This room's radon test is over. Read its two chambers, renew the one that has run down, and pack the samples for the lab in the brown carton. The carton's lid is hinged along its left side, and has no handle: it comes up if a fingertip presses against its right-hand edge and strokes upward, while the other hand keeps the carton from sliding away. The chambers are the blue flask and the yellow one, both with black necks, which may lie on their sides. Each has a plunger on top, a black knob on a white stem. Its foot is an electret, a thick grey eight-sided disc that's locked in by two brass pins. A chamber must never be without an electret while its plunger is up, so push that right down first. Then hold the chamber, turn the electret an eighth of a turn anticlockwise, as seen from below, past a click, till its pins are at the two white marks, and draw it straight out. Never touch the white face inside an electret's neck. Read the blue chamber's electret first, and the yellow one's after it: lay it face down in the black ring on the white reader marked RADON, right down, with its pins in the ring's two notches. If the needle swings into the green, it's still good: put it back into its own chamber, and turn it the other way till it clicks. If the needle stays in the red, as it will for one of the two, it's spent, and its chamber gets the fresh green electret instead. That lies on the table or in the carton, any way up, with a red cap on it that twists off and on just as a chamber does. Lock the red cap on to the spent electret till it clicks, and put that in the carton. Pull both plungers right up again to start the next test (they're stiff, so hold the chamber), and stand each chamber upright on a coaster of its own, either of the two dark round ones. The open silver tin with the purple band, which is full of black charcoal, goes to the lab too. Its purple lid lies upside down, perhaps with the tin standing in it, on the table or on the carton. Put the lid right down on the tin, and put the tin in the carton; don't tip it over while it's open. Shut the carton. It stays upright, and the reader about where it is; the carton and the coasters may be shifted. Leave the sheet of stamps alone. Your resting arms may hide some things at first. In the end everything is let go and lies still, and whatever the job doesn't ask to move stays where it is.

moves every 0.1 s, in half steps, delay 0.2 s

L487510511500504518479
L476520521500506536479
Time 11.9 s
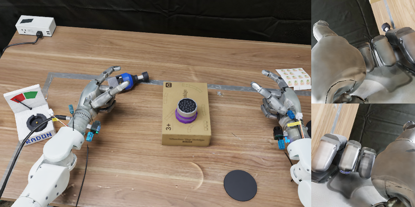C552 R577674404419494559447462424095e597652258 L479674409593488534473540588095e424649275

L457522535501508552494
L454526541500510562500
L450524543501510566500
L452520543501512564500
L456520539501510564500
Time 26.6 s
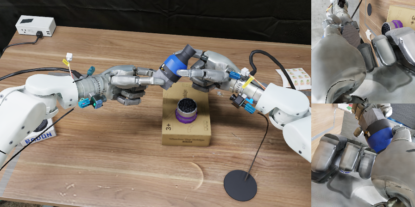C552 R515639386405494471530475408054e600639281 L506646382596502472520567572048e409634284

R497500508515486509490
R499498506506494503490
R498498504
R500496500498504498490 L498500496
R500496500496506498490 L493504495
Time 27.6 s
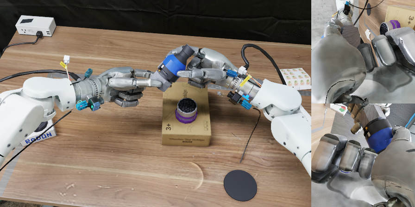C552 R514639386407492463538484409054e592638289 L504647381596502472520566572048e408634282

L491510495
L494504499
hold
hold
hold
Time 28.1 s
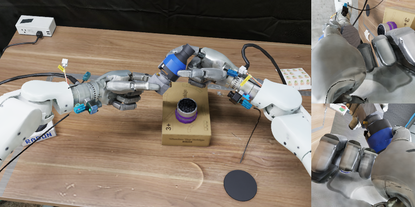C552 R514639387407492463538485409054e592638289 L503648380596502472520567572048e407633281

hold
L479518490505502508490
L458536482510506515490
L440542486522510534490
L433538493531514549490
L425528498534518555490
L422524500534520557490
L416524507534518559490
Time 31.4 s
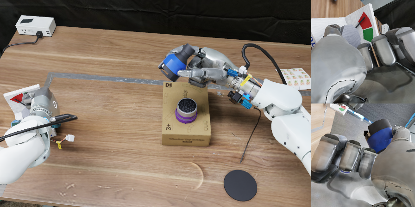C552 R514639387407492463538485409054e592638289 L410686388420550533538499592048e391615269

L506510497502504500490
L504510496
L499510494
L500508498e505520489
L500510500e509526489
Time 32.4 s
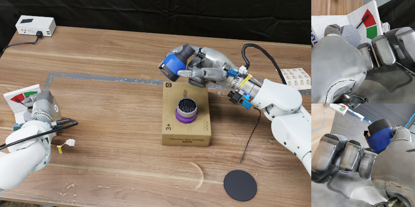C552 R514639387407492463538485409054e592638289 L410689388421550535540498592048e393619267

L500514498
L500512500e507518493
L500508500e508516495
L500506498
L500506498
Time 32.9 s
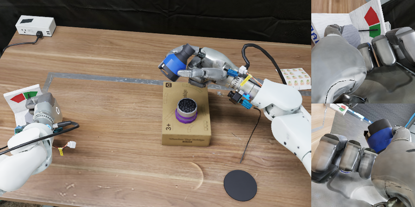C552 R514639387407492463538485409054e592638289 L411691388421550536540497592048e394621266

L500506498
L500506496
L500500500
hold
hold
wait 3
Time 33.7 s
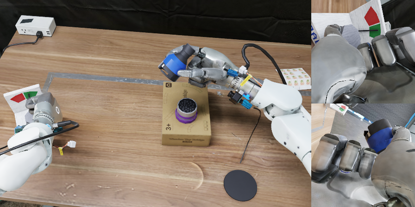C552 R514639387407492463538485409054e592638289 L410691388421550535540498592048e394621266

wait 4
L504472500499498494490
L506442499499494488490
L526432503495486468490
L544444501489478449490
L561448504488476441490
L571448505488476439490e517532512
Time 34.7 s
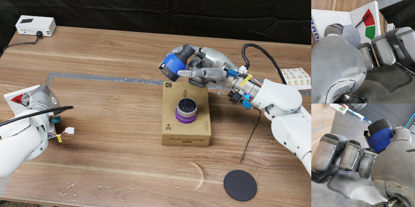C552 R514639387407492463538485409054e592638289 L416684385432570522529498596048e393619268

L581452504488476439490e524542516
L583456502486476439490
L585458501484476439490
L585458501484478437490
L588460499482478438490
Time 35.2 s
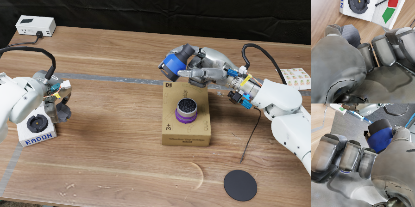C552 R514639387407492463538485409054e592638289 L437676382478598496508505600048e398626271

L584462497480478438490
L588464497478478438490e522520518
L586464497478478438490e520516514
L584468497476480442490
L588470495472480441490
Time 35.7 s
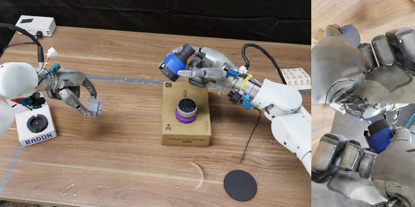C552 R514639387407492463538485409054e592638289 L461668379536590477498526597048e406634276

L588464495472480439490
L586462497472482439490e534528502
L580464500470482441490e532524501
L572472501468482445490
L566472501471484449490
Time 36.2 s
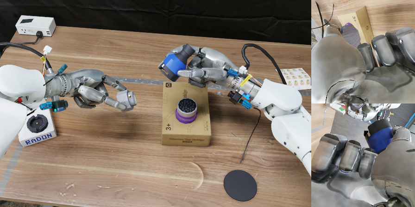C552 R514639387407492463538485409054e592638289 L484659377580549467504551586048e416643277

L557474504473484453490
L541476508478486460490
L533480509480490466490e536520494
L528476515488492481490e521506508
L526476519496496496490
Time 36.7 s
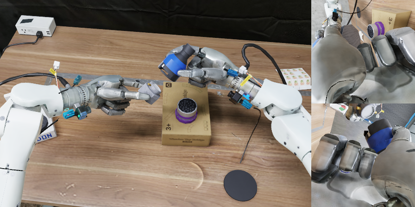C552 R514639387407492463538485409054e592638289 L498652378595506470519565574048e427650277

L517478512
L507488505
hold
hold
L502494504
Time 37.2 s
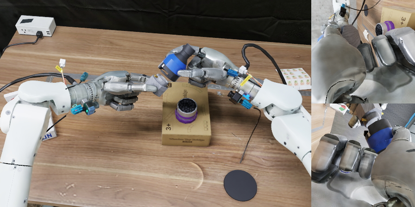C552 R514639387407492463538485409054e592638289 L502649380596504471519566573048e429650279

L505490506
L505488506502500498490
L505490506
L507492505
L507492505
L507494505
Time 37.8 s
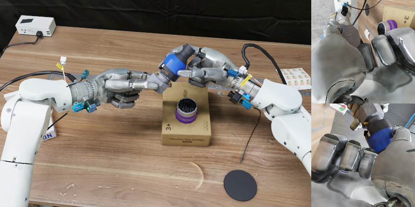C552 R514639387407492463538485409054e592638289 L503647381596503471520565573048e430650280

L507492505
L509492505
L509492505
L509490505
L509490505
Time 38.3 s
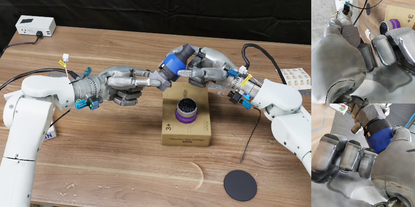C552 R514638387407492463538485409054e592638289 L504646382596503471520565573048e431650281

L509490505
L504494504
L502496502
L500496502
L500496502
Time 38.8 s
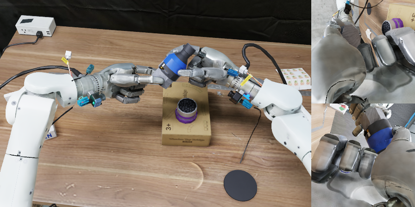C552 R515638387407492464537485409054e594638287 L506645382596503471520566573048e431650282

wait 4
R500502500493504495490
R498502498487510491490
R499502494481518490490
R499502492479520488490
R501502490476522486490 L504500496
R501502492474524487490 L502500496
R499502492474524485490
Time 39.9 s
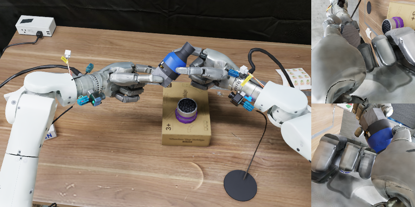C552 R514638387402496480521466408054e604639279 L505645383596504472519565573048e431649283

R499500492474522485490
R501500494476522486490
R501500494476522486490
R500500496478520486490
R500500496483516488490
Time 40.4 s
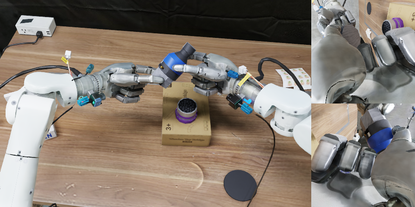C552 R514638386400506501496445417054e610637273 L506645382596503472519566573048e431650283

R500498498485514491490
R500500498487512493490
R498500498491508493490
R500500498493506495490
R500502500
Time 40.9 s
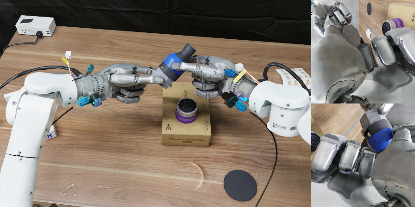C552 R514637386402514512482436426054e609637275 L506645382596503472520566573048e431650282

R500502500
hold
hold
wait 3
L500500502500500500526
L500500502500500500526
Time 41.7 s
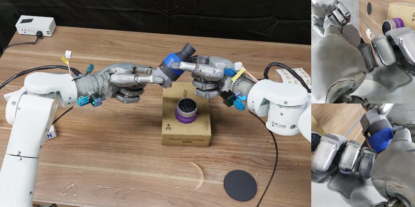C552 R514637386402515513480435427054e608637276 L506645382596503472520565573048e431650283

L500500502500500500520
R498492500 L498508500
R498492500 L498508500
R498494500 L498508500
R498494500 L500506500
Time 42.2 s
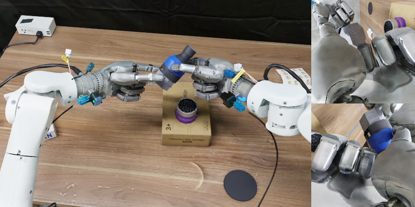C552 R514639386402516513480434428054e608637276 L506643383596503471520565574068e431649283

L500504500
hold
L473502507
L445500516
R486516479494494499490 L432482525497508514500
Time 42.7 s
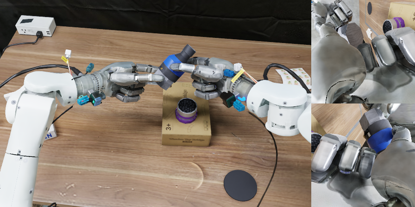C552 R514638386402516513480434427054e607638276 L505645382596503471521565573068e429647285

R469532457490490497490 L436464525496518524500
R452544445487488495490 L465462516501524530500
R444550443485488495490 L494478503500524534500e449408568
R444546447488490497490 L511492491499524530500e457416555
R453540455490492497490 L507498489499520530500
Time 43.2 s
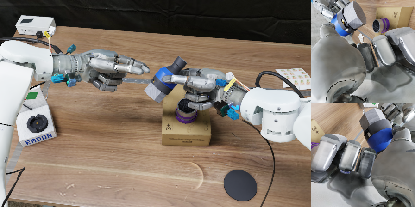C552 R506645377402519505483429431054e606639276 L494641384588519456519572567068e420635295

R462534462490492497490 L517502486500512516500
R469528469492492497490 L529502485503504506500
R482516484 L519506488e490494497
R493508495 L509504493e488490497
R500504502 L496502502
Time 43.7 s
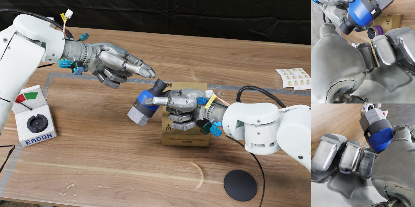C552 R497652368402520497486425436054e602641276 L499641381580529448516574565068e416625302

L500496502
hold
hold
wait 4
L510504495500500500483
L517508490498498500483
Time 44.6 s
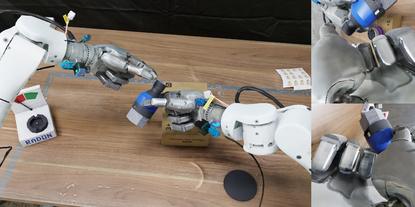C552 R497652368402521497486425436054e602641277 L498642381580530448515574566068e415625301

L521512488498498500494
L515508490
L511506491e492494497
L511506491e490492497
L509510491
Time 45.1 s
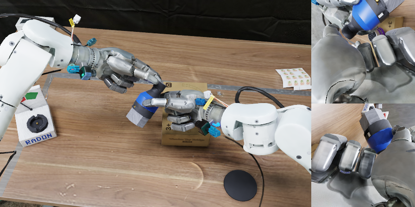C552 R497652368402521497486425436054e602641277 L502643379581529449514574566053e415626301

L511506491
L509506491
L507504493
L504502498
hold
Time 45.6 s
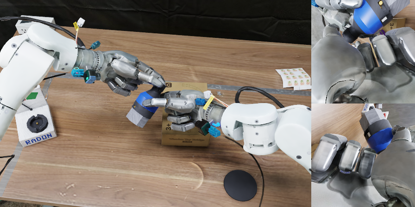C552 R497652368402521497486425436054e602641277 L504644378581530449514574566053e414625300

hold
hold
L500502498498500500460
L500502500498500500460
L500500500500500500477
L500500500500500500478
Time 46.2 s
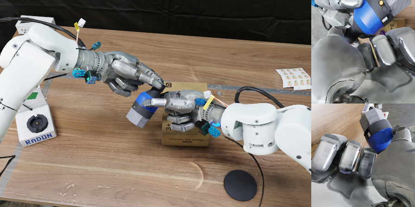C552 R497652368402521497486425436054e602641277 L504644378581530449513574566026e414626300

L500500500500500500478
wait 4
L504494504
L509488509
L514480515
L516476518
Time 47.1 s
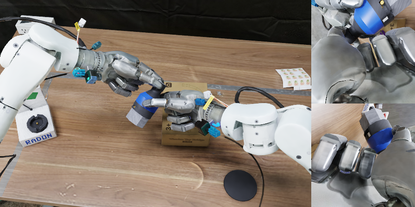C552 R497652368402521497486425436054e602641277 L505644378581530449513574565026e415625301

L518478518
L516478516
L514478517
R497504494 L516476518
R495506488 L511480513
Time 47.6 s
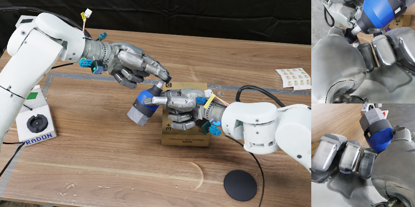C552 R498651370402521499485426435054e602641277 L508640382581530449513575565026e418623305

R490510483 L507484507
R488512481 L500492502
R488512481 L496496498
R488512481 L493500495
R490510483 L493502493
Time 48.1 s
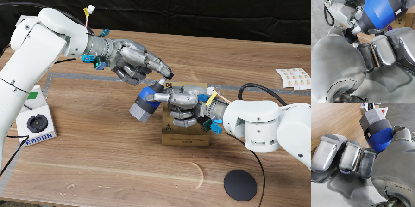C552 R499651371402521500484426435054e602641277 L509639383581530449513575564026e418622307

R493506489 L495502494e485496491
R495504492 L495502494e485496491
R496502496 L496502496
hold
L500496502
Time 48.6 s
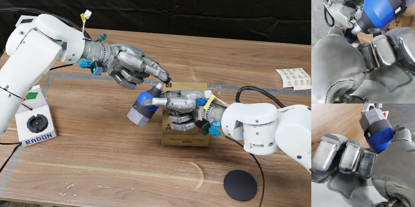C552 R498652368402521497485425436054e602641277 L507641381581530449513575565026e416622305

R500496502 L500494502
R500496502 L500494502
L500496502
L500496502
hold
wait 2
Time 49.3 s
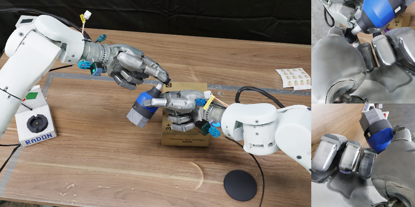C552 R497652368402521497486425436054e602641277 L507641381581530449513575565026e416623304

L500498500500500500540
L500498500500500500540
L500500500500500500539
R505500506 L500508498498500500516
R505500506 L500508498498500500507
R504500504 L500506498
R504500504 L500504498
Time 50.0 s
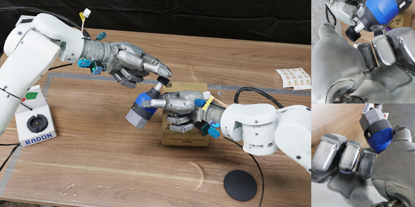C552 R497652368402521497486425436054e602641277 L507640381581530449514574566072e416622304

R502500504 L500504498
hold
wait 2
R535508506504506496490 L470488519
R566518513507510491490 L438478539
R596528516509512485490 L398484549504492520500
